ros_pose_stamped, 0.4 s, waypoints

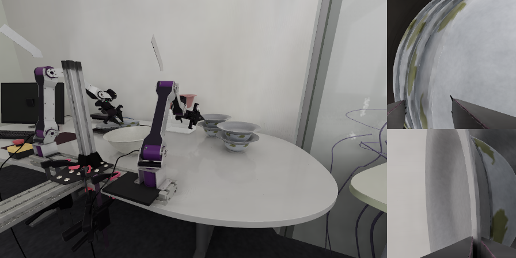R 602 -262 136, 80 -50 -32, -27 17 -95, 3. L 435 286 102, 57 -6 -82, 82 -9 57, 28. Camera -372 -583 348, 90 36 -27, 37 -93 0
right_pose: {position: {x: 0.6018, y: -0.2620, z: 0.1355}, orientation: {x: -0.393, y: 0.709, z: -0.512, w: 0.282}}
right_gripper: {position: 0.0035}
left_pose: {position: {x: 0.4355, y: 0.2856, z: 0.1015}, orientation: {x: 0.711, y: 0.636, z: 0.201, w: 0.222}}
left_gripper: {position: 0.0276}

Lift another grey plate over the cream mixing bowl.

right_pose: {position: {x: 0.6031, y: -0.2643, z: 0.1624}, orientation: {x: -0.395, y: 0.708, z: -0.512, w: 0.283}}
right_gripper: {position: 0.0000}
left_pose: {position: {x: 0.4347, y: 0.2860, z: 0.1009}, orientation: {x: 0.712, y: 0.637, z: 0.195, w: 0.220}}
left_gripper: {position: 0.0281}
